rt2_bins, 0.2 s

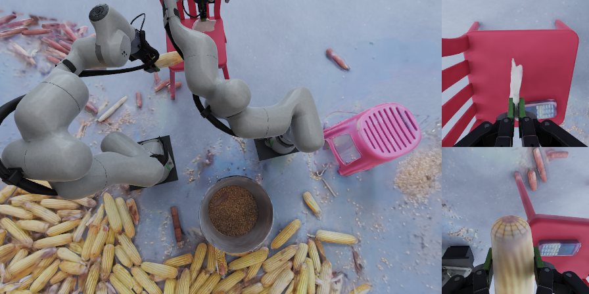R -400 -189 403, 0 26 -97, -100 0 0, 52. L -559 57 426, 0 0 -100, 99 -13 0, 9. Camera 220 -47 1388, -20 5 -98, 23 97 0

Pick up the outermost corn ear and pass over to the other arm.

0 128 128 128 128 128 128 221 132 128 118 128 127 126 255
